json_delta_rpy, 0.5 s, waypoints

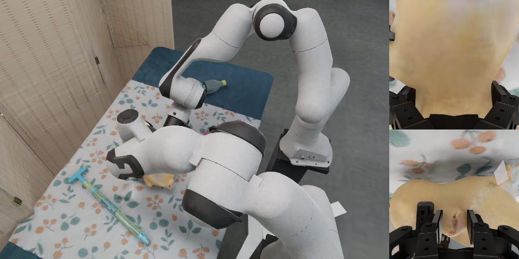R 536 2 87, 16 88 -46, -98 18 0, 26. L 580 70 66, -1 -1 -100, 0 100 -1, 73. Camera 220 535 1068, 18 -57 -80, -95 -30 0

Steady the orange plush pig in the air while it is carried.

{"right": {"position": {"x": -0.9, "y": 0.8, "z": 2.6}, "rotation": {"roll": 0.4, "pitch": 0.3, "yaw": 0.0}, "grip": 0.50}, "left": {"position": {"x": -2.4, "y": 1.3, "z": -0.4}, "rotation": {"roll": 0.6, "pitch": -0.5, "yaw": 0.0}, "grip": 1.00}}
